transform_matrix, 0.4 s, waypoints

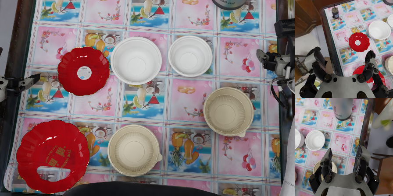R 562 -322 162, 70 21 -68, 23 -97 -6, 76. L 456 338 210, 78 -23 -58, -29 -96 -2, 120. Camera 186 -11 1020, 25 2 -97, 7 -100 0
right matrix: 0.672 0.229 0.704 0.562 0.112 -0.971 0.209 -0.322 0.732 -0.062 -0.679 0.162; gripper: 0.076
left matrix: 0.555 -0.293 0.779 0.456 -0.184 -0.956 -0.228 0.338 0.811 -0.017 -0.585 0.210; gripper: 0.120

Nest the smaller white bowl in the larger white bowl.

right matrix: 0.925 0.090 0.368 0.589 -0.030 -0.951 0.308 -0.202 0.378 -0.296 -0.877 0.092; gripper: 0.034
